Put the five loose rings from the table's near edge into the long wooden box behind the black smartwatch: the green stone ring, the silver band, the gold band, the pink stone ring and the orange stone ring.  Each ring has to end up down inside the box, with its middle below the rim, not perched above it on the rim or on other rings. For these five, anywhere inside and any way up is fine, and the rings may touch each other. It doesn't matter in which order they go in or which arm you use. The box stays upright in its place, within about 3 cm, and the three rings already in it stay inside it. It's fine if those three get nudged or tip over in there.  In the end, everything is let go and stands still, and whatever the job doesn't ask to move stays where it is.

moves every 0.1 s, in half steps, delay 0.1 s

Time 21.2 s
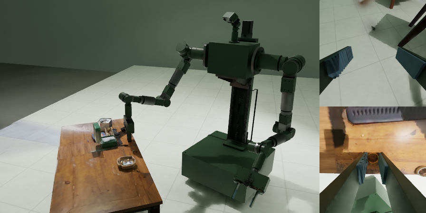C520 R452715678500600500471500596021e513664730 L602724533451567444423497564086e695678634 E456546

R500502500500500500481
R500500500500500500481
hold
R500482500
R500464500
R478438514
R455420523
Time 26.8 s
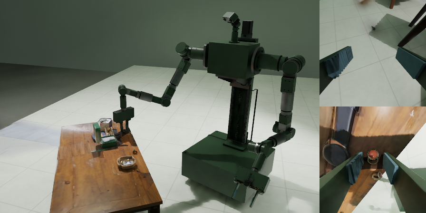C520 R440712711500600500571500570030e514667738 L602724533451567444423497564086e695678634 E456546

R500500500500500500478
R500500500500500500481
R500500500500500500481
R500498500500500500481
R500480500
R500460500
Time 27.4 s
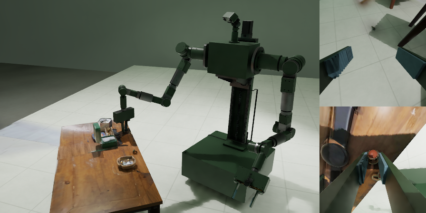C520 R441713711500600500571500570021e513667738 L602724533451567444423497564086e695678634 E456546

R486444496500464500490
R471434491500430502490
R449448486500418502490
R436468481500414500490
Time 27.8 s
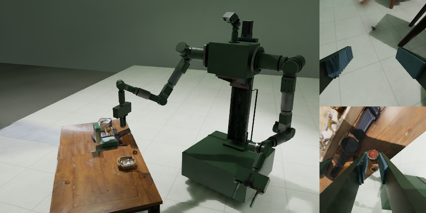C520 R437702710500600500543500590021e505664740 L602724533451567444423497564086e695678634 E456546

R426478480500414502490
R424486480500414502490
R422498477502442502490
R420504477500472502490
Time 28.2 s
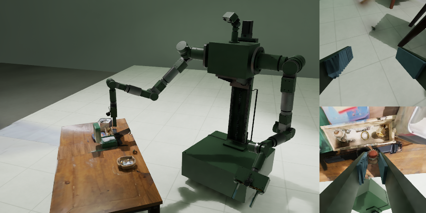C520 R422699705500600500481500598020e491655743 L602724533451567444423497564086e695678634 E456546

R453508485500488500490
R486510496
R500506500
hold
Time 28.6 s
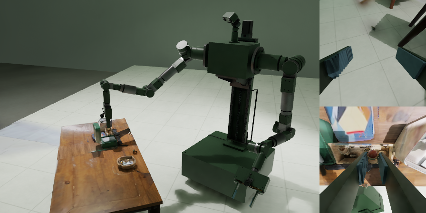C520 R414701702500600500472500596020e484650741 L602724533451567444423497564086e695678634 E456546

hold
hold
R498516500
R498534502500502500490
R500534502
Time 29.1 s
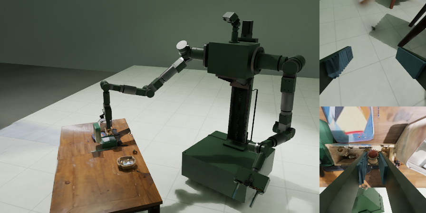C520 R413704703500600500473500596020e485650741 L602724533451567444423497564086e695678634 E456546

R502528502
R502516500500500500514
R500504500500500500511
R500500500500500500505
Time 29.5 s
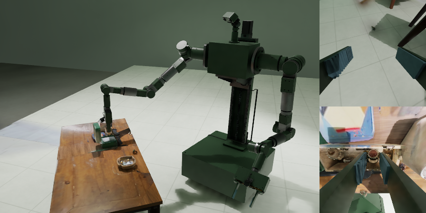C520 R414708702499600500473500596029e486651741 L602724533451567444423497564086e695678634 E456546

hold
hold
hold
R500482500
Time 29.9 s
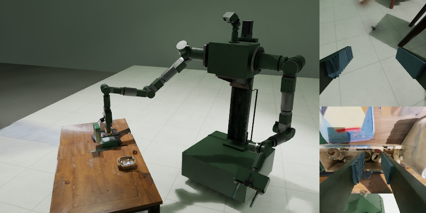C520 R414708702499600500473500596031e486651741 L602724533451567444423497564086e695678634 E456546

R500464498
R531460471
R564462445
R584482427498508500500
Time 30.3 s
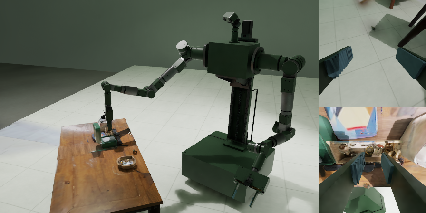C520 R418702699500600500474500597031e488652739 L601724533451567444423497564086e695678634 E456546

R593498421498516500500
R592502413500520500504
R586500409500522500500
R577500402500522500505
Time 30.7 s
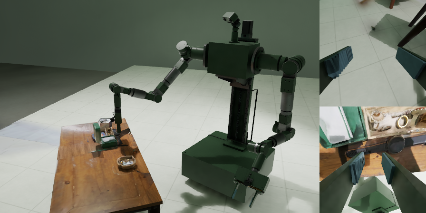C520 R436701683500600500487500599034e499656729 L601724533451567444423497564086e695678634 E456546

R570500395500522500500
R564498390498522500500
R562498390498522500500
R562498390498522500500
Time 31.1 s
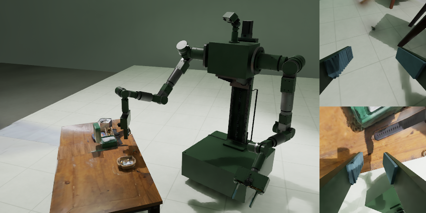C520 R451702661500600500506500600038e508654715 L601724533451567444423497564086e695678634 E456546

R564498390500522500500
R554510407500512500500
R545520422
R525520458
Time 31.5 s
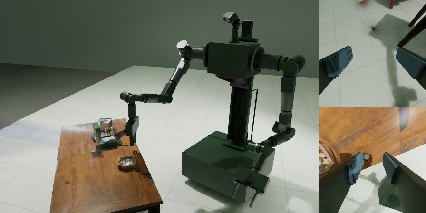C520 R463704640499600500518500598038e515649703 L602724533451567444423497564086e695678634 E456546

R505514489
R500508500
hold
hold
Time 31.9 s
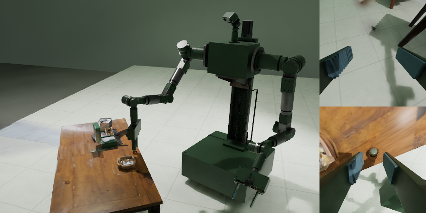C520 R465706636499600500517500599038e516648701 L602724533451567444423497564086e695678634 E456546

hold
R500514498500516500500
R502528498500530498500
R502528500500516498500
R502524498
R500514500500500500463
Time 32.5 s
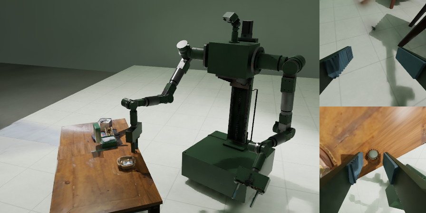C520 R465712636500600500529500596038e517648701 L602724533451567444423497564086e695678634 E456546

R500504500500500500463
R500500500500500500478
R500500500500500500480
R500500500500500500480
R500500500500500500480
R500482500
R500464500
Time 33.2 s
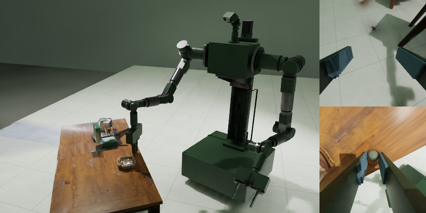C520 R465712637500600500530500596022e517648701 L602724533451567444423497564086e695678634 E456546

R491440523500498500490
R483426546500494500490
R471450581500482502490
R460480604498472502490
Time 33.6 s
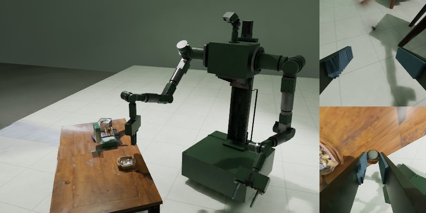C520 R463700643500600499525501597022e515650704 L602724533451567444423497564086e695678634 E456546

R458496620500470500490
R459494618502470500490
R447496613502470500490
R436496606500468500490
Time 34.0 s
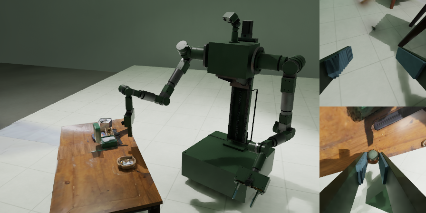C520 R453698670500600500498500600022e508657720 L602724533451567444423497564086e695678634 E456546

R420496586500468500490
R403498572500470502490
R391496560500480502490
R387496556500488500490
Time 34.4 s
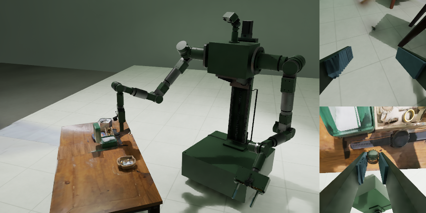C520 R434699686500600500476500597022e496656732 L602724533451567444423497564086e695678634 E456546

R400502545500494500490
R413512539
R453514521
R487512507
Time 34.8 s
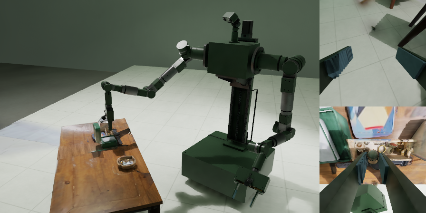C520 R417700694500600500474500596022e486649735 L602724533451567444423497564086e695678634 E456546

R500508500
hold
hold
hold
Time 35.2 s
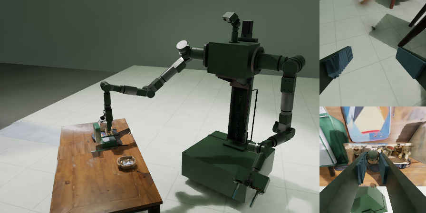C520 R416701694500600500474500597022e485649736 L602724533451567444423497564086e695678634 E456546

R498516500
R496534498500496500490
R498534498
R500528500
R500516500500500500514
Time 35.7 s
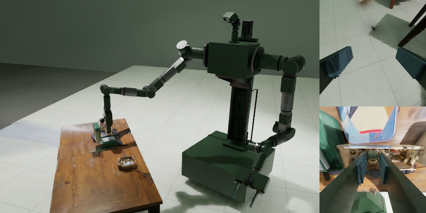C520 R416707694500600500472500596022e486649736 L602724533451567444423497564086e695678634 E456546

R500506500500500500510
hold
hold
hold
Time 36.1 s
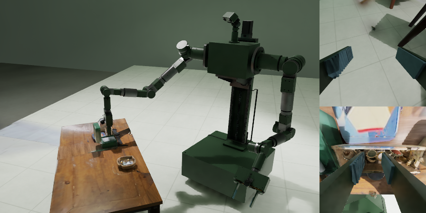C520 R416709694500600500472500596032e486650736 L602724533451567444423497564086e695678634 E456546

hold
R500486500
R500472500
R529464507500488500500
R557456514500476500500
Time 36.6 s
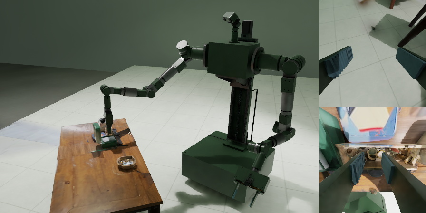C520 R417705694500600500470500596032e487651737 L602724533451567444423497564086e695678634 E456546

R582478523502452500505
R594498526502432500505
R601508531502426500500
R597506529500428500500
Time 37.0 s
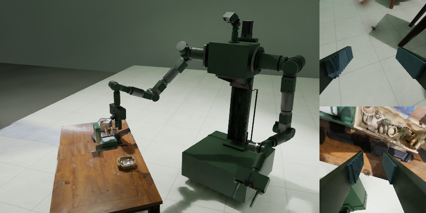C520 R434701698499600500435500576036e494659746 L602724533451567444423497564086e695678634 E456546

R584518525500446498500
R564526519500464500500
R537526512502482500500
R511520505
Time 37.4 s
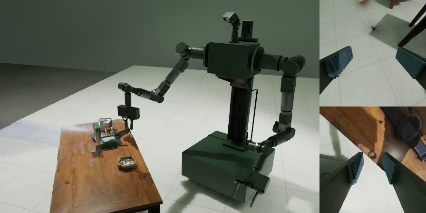C520 R450705702500600500412500548036e502666757 L602724533451567444423497564086e695678634 E456546

R500508500
hold
hold
hold
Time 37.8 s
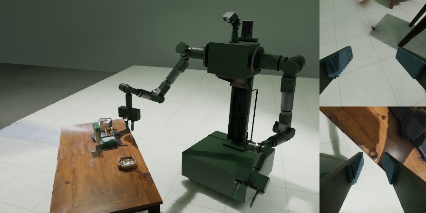C520 R451706703500600500412500547036e503666758 L602724533451567444423497564086e695678634 E456546

R502512504500498500500
R503522506498496500500
R503532506
R502534504500498500500
R502526502
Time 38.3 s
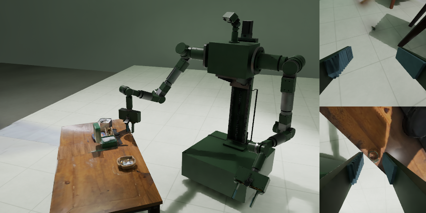C520 R451711703500600500411500546036e505667760 L602724533451567444423497564086e695678634 E456546

R502516500
R500510500500498500464
R500504500500498500464
R500500500500500500479
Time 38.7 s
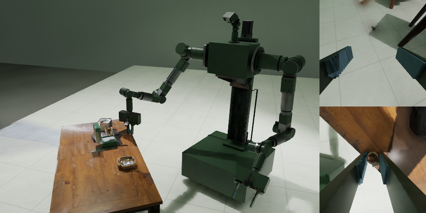C520 R451715704500600500411500545023e506668761 L602724533451567444423497564086e695678634 E456546

R500500500500500500479
R500500500500500500479
hold
R500482500
R500466500
R482444498500524500490
R462422494500546500490
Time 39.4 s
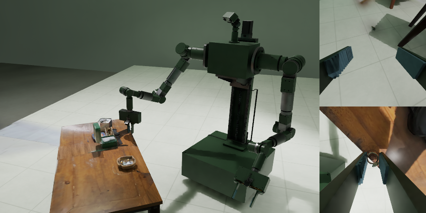C520 R451709704501600500414500551022e503666758 L602724533451567444423497564086e695678634 E456546

R427440486500564500490
R401468483500578500490
R393482482500582500490
R393486480500580500490
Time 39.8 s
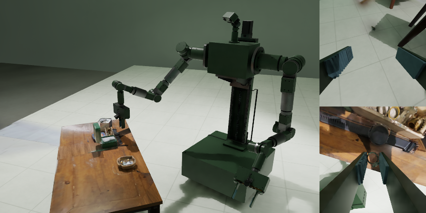C520 R435701702500600501447499585022e495660748 L602724533451567444423497564086e695678634 E456546

R404498479498546500490
R413506483498512502490
R451510493
R488512499
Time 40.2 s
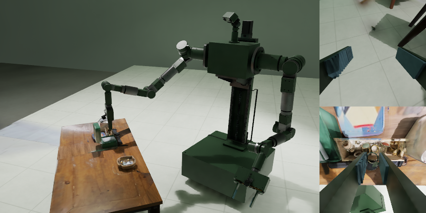C520 R416702698500600500473500596022e486651739 L602724533451567444423497564086e695678634 E456546

R500506500
hold
hold
hold
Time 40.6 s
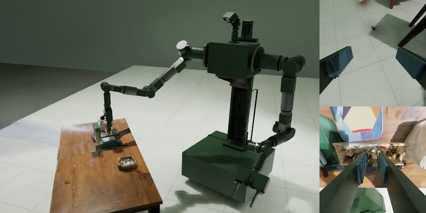C520 R415703698500600500473500596022e485650739 L602724533451567444423497564086e695678634 E456546

hold
R498510500
R496520500500498498490
R498520500
R500518500
R500510500500500500514
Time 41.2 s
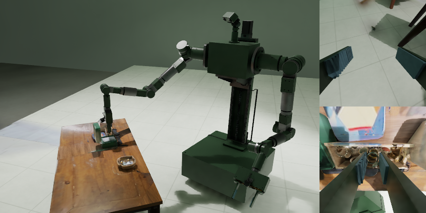C520 R415707698500600500472500596022e485650739 L602724533451567444423497564086e695678634 E456546

R500504500500500500509
hold
hold
hold
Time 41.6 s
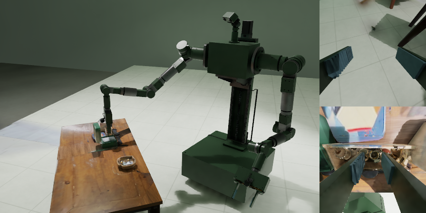C520 R415708698500600500472500596032e485650739 L602724533451567444423497564086e695678634 E456546

hold
hold
hold
hold
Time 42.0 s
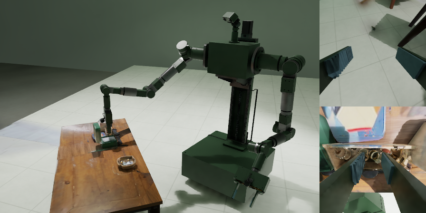C520 R415708698500600500472500596032e485650739 L602724533451567444423497564086e695678634 E456546

hold
R500484500
R500470500
R514448500500500502535
